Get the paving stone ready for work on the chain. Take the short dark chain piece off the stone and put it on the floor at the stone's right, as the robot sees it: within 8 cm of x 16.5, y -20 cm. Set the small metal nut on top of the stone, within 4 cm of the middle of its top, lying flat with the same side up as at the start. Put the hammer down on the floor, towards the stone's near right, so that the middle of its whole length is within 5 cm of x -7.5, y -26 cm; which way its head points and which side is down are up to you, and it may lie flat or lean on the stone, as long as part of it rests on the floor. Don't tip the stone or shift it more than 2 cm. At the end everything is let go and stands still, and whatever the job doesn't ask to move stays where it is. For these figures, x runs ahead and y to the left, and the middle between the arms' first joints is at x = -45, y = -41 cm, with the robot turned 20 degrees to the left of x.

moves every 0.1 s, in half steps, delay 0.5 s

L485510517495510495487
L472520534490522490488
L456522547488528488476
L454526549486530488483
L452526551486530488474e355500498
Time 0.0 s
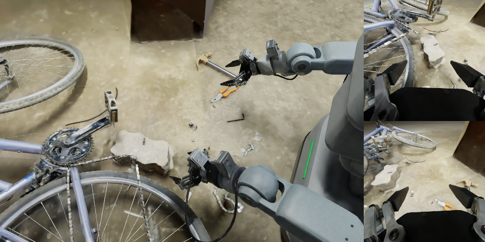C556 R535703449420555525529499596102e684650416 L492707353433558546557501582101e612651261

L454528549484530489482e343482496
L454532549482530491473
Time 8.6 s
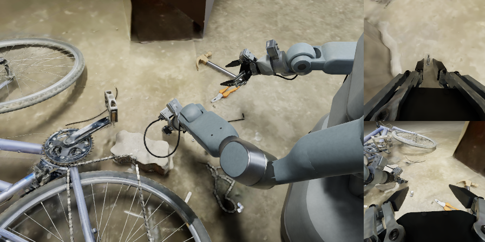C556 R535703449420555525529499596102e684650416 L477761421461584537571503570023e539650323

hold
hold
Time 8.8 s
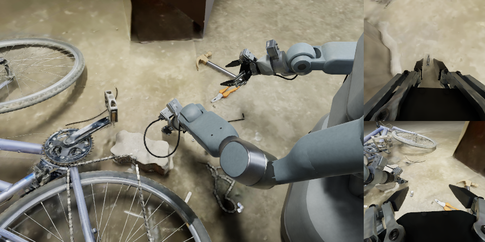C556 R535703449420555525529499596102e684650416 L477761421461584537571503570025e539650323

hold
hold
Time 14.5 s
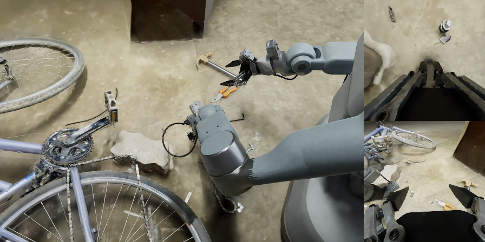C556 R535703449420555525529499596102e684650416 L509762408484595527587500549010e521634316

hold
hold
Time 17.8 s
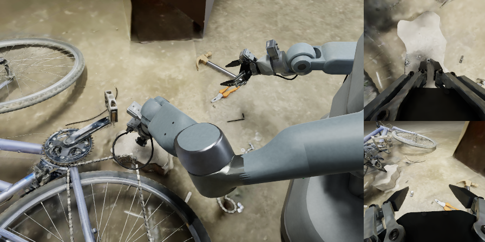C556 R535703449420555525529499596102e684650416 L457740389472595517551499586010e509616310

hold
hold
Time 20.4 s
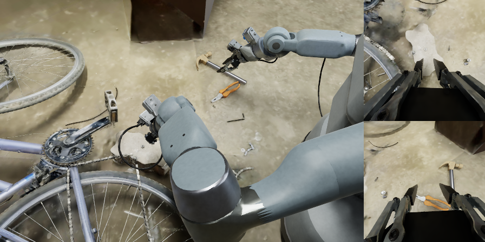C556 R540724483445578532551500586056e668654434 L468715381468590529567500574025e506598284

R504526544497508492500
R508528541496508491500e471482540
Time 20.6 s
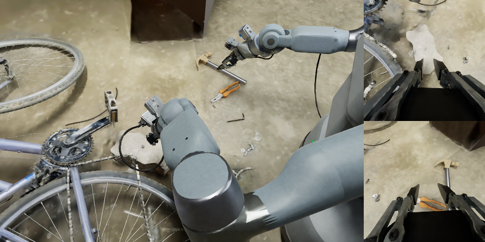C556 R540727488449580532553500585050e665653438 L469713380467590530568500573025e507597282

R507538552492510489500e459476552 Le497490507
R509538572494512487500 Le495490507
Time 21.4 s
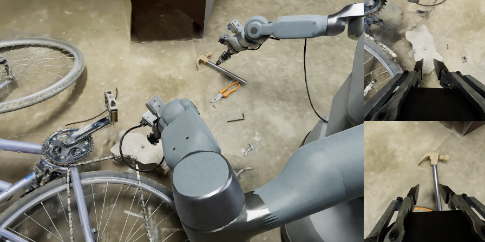C556 R542740508465589530565500576050e651647456 L470713380467589531569500572025e506595282

R501512514e487478527
R498512511e483472530
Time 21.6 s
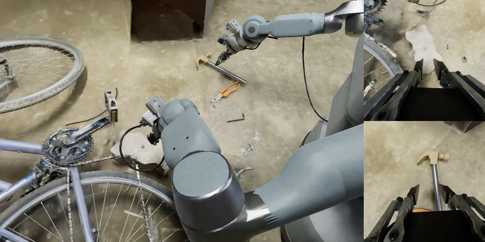C556 R542742510467590529566501575050e648645458 L470712380467589531569500572025e506595282

R503512518
R503512514
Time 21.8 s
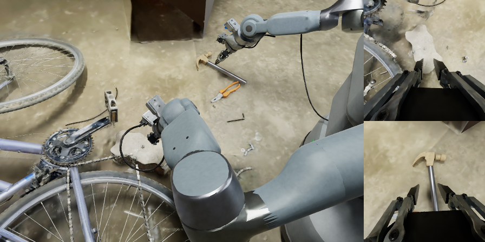C556 R542744513468590529566500575050e646644460 L470712380468589531569500572025e506595282

R500512512
R498512511e483482517
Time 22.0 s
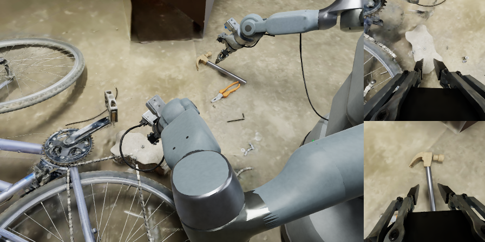C556 R543746515468591528567500574050e645643462 L470712380467589531569500572025e506595282

R497510507e484478521
R501502508
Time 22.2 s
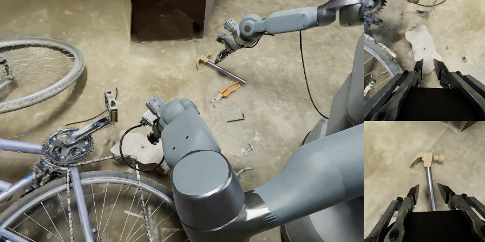C556 R543747516468590528567500574050e643640464 L470712380467589531569500572025e506595282

hold
hold
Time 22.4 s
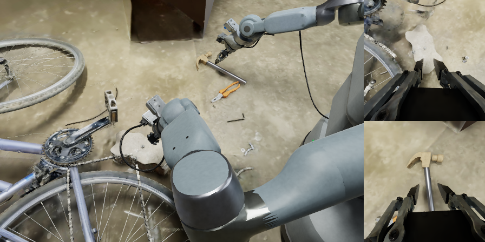C556 R543748518469591529567500574050e643640465 L470712380467589531569500572025e506595282

hold
R495514505500496498500
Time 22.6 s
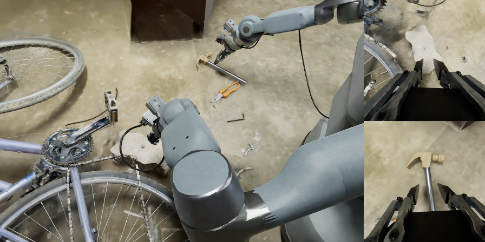C556 R542749518468591528567500574050e641639466 L470712380468589531569500572025e506595282

R491530508500492498500
R489540508500492500493
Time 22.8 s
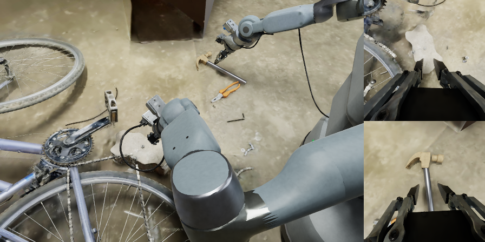C556 R542749519469591528567500574050e641638467 L470712380468589531569500572025e506595282

R490542510500492500493
R492536512500494498495e458498502
R492530512e460496501
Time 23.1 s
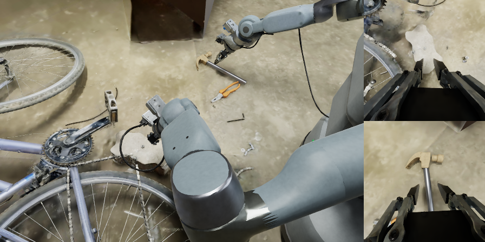C556 R542750519469591528566500575050e640638467 L470712380468589531569500572025e506595282

R496522511
R495520505
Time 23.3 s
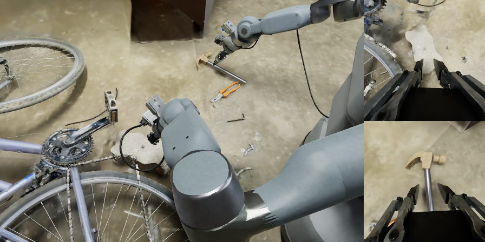C556 R541753520468591527564500577050e637638467 L470712380468589531569500572025e506595282

R498512502500502500460
R498504500500502500460
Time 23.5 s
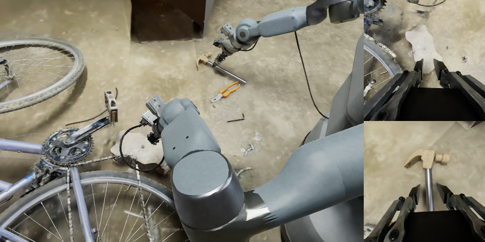C556 R540757520467591526562500579044e633639467 L470712380468589531569500572025e506595282

R500500500500500500467
R500502500500500500479
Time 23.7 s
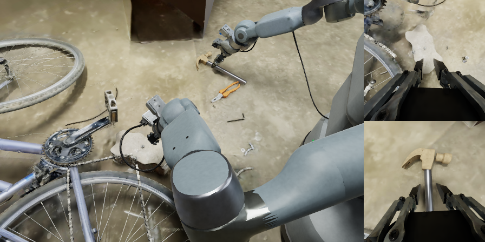C556 R539759521467591526561500579044e630638467 L470712380468589531569500572025e506595282

R500502500500500500479
R500500500500500500479
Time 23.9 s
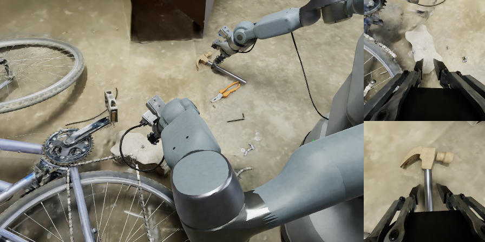C556 R539760522467591526561499579044e628639466 L470712380468589531569500572025e506595282

R500488500
R500478500
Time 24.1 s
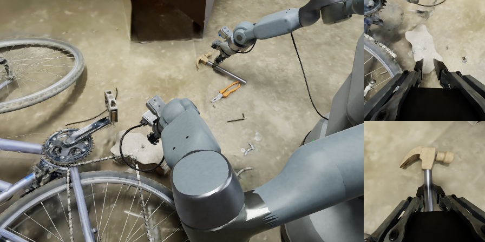C556 R538761522467591526562500579022e628639466 L470712380468589531569500572025e506595282

R496456501
R492442503
R488458502e518474521
R488480500e503484514
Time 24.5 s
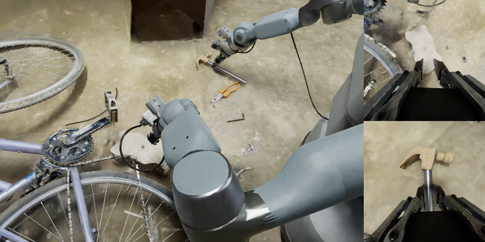C556 R539761522467591526561500579022e628639466 L470712380468589531569500572025e506595282

R492492501
R492492503
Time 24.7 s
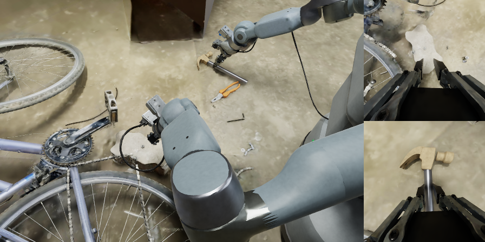C556 R540760521468591526561499579022e629638467 L470712380468589531569500572025e506595282

R493492505
R493492505
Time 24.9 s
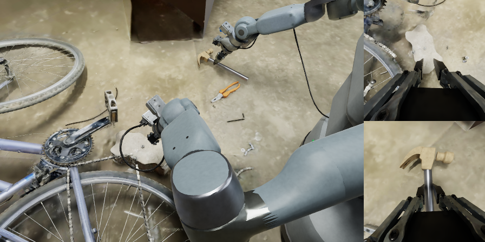C556 R540754522468591526562499579022e632636469 L470712380468589531569500572025e506595282

R495492505
R496494503
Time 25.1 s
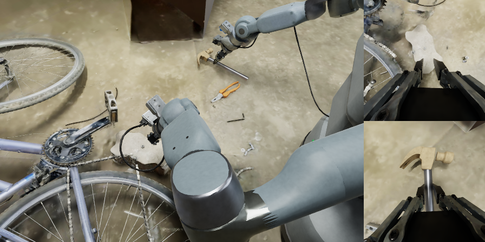C556 R539754521468591525561500579022e633635470 L470712380468589531569500572025e506595282

R498498502
R498498500
hold
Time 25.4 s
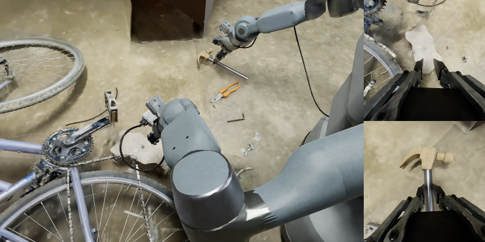C556 R539753521468591526561500579022e633635470 L470712380468589531569500572025e506595282

R491494473
R486490446500496500490
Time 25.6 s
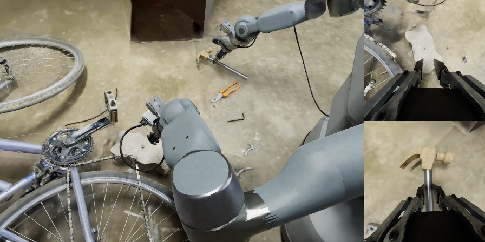C556 R539753522468591526561500579022e633634470 L470712380468589531569500572025e506595282

R479490420498492500490
R481492416498494500490
R483490420498494500490
R489494449e503490508
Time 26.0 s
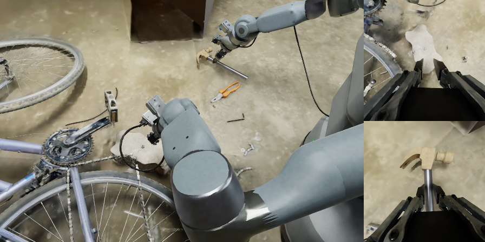C556 R539752522468591526562499579022e633634470 L470712380468589531569500572025e506595282

R489494449e500488510
R490490447502496498490
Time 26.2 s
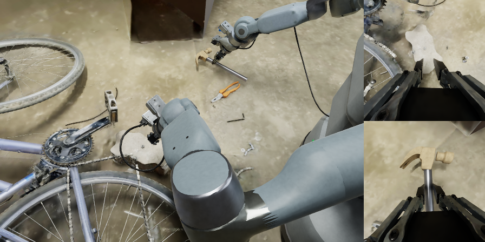C556 R537751516467591526561499579022e635635470 L470712380468589531569500572025e506595282

R479490420500492500490
R484496434498494500490
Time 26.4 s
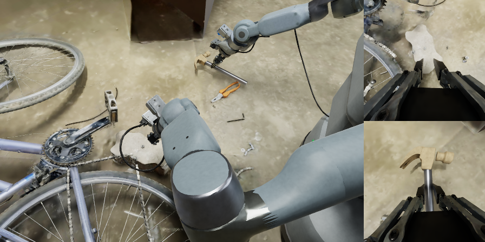C556 R535750509467591526559499580022e636635470 L470712380468589531569500572025e506595282

R490498435498494500490
R490494433e494498501
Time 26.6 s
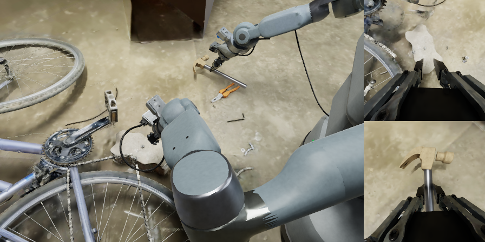C556 R533749503466591524558501581022e636635470 L470712380468589531569500572025e506595282

R483492416498494500490e490500500
R486494435500492498490
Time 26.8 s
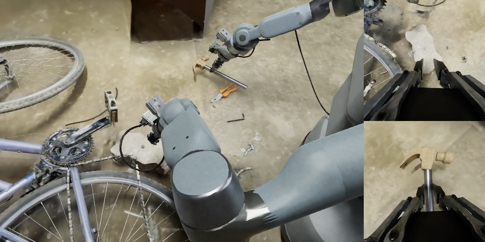C556 R532747499466591525558499581022e636634470 L470712380468589531569500572025e506595282

R483492442
R484492434500496500490
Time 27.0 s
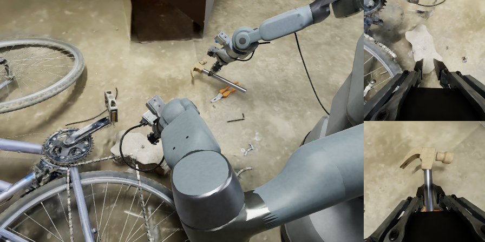C556 R530747494465591524557500582022e636635470 L470712380468589531569500572025e506595282

R478490414498494500490
R488496433498494500490e487502498
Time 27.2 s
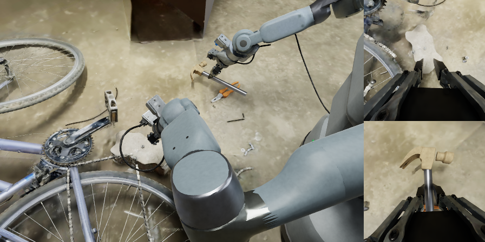C556 R530746489465591524557500582022e636635470 L470712380468589531569500572025e506595282

R491498437498494500490e486500499
R489494437500494500490
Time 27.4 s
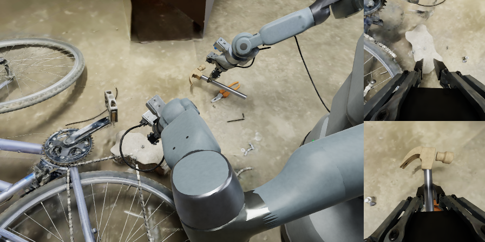C556 R528745482465591523554500584022e635635470 L470712380468589531569500572025e506595282

R479490420498494500490
R482492432498494500490
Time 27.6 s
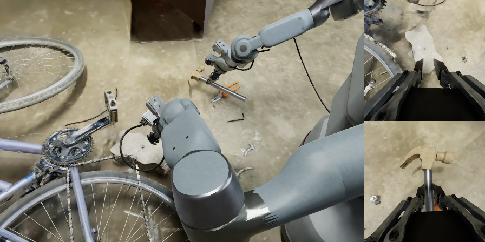C556 R526744476465591524554499584022e634636469 L470712380468589531569500572025e506595282

R487494437
R488494435500496498490
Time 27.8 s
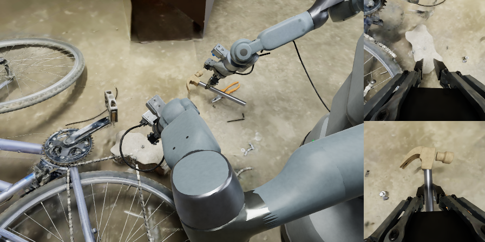C556 R525743469464591522552500585022e633637468 L470712380468589531569500572025e506595282

R480494414498492500490e473514485
R486496431498492500490e476506492
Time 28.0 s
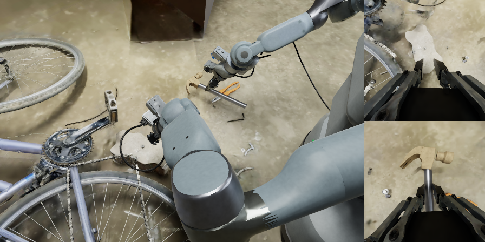C556 R524743464464591522551499586022e632638467 L470712380468589531569500572025e506595282

R487496441
R485494438500496500490
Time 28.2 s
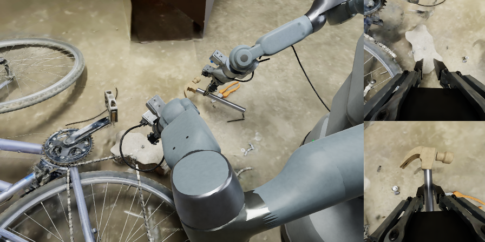C556 R522742458464591522550499587022e630639466 L470712380468589531569500572025e506595282

R480494414498492500490
R486496433498494500490
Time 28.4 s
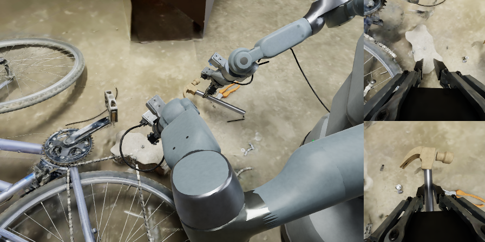C556 R521741452464591521549499587022e628641465 L470712380468589531569500572025e506595282

R487498439500496500490
R486500435500496500490
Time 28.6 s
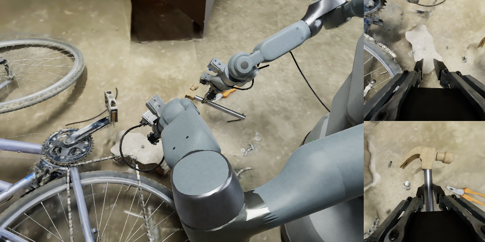C556 R519740446463591521548499588022e626642463 L470712380468589531569500572025e506595282

R480502414498492500490
R489502439
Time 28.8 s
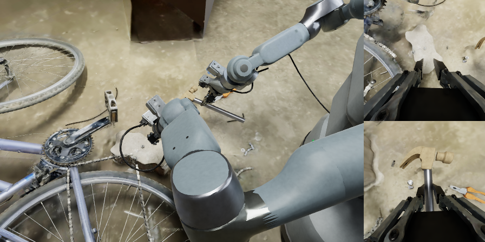C556 R518740440463591520547499588022e624643462 L470712380468589531569500572025e506595282

R490510447
R487518439502496498490
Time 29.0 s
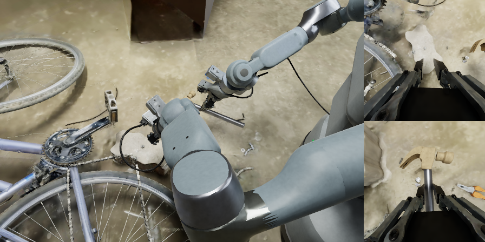C556 R516739434463591519545500589022e621645459 L470712380468589531569500572025e506595282

R485522417500492498490
R491516441
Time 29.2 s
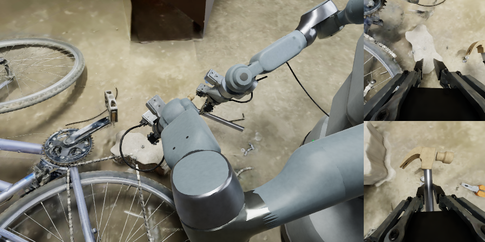C556 R514739428462591519544500590022e619646457 L470712380468589531569500572025e506595282

R496534464
R497554470502498500490
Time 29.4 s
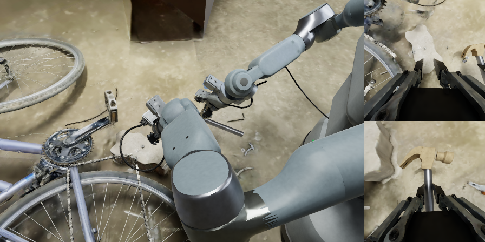C556 R513739422462591518543500590022e617648455 L470712380468589531569500572025e506595282

R499562462
R505540473
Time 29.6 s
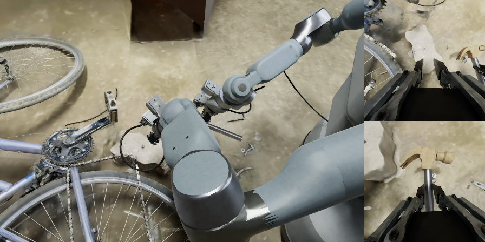C556 R511741416462591518542500591022e614650450 L470712380468589531569500572025e506595282

R506534489
R503534491
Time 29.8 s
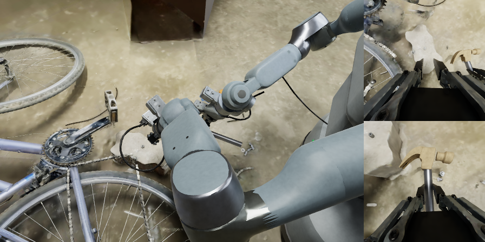C556 R510742411462591517541500591022e612651447 L470712380468589531569500572025e506595282

R506538489
R506532489
